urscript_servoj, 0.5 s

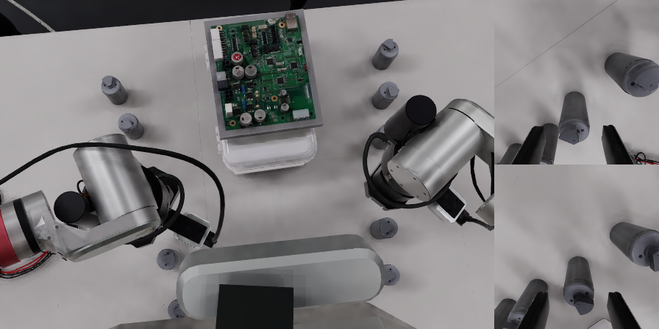R joints -19 -45 29 -105 -36 80 81, 248 -252 79, 0 1 -100, -71 70 0, 54. L joints -45 41 -65 -104 -142 -76 -38, 233 135 76, 0 0 -100, -85 52 0, 54. Camera 134 -9 944, 18 -2 -98, -10 -99 0
servoj([-0.3242, -0.7918, 0.5101, -1.8313, -0.6292, 1.4021, 1.4216]) # right
rq_move(98) # right
servoj([-0.7876, 0.7240, -1.1357, -1.8068, -2.4800, -1.3277, -0.6708]) # left
rq_move(99) # left

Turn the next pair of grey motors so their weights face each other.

servoj([-0.3670, -0.8178, 0.4812, -1.8454, -0.6824, 1.4532, 1.4066]) # right
rq_move(96) # right
servoj([-0.8759, 0.7862, -1.1718, -1.8396, -2.3915, -1.3192, -0.6945]) # left
rq_move(97) # left
